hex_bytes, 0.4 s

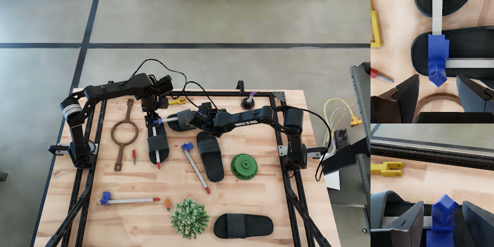R 86 980 525, -13 62 77, 99 -1 17, 36. L -148 947 486, 0 100 -1, 18 -1 -98, 36. Camera 1054, 0 90 43, 100 0 0

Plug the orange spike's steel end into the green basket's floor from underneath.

A729414EC9175498B487F810A8272C6E27EC51D891
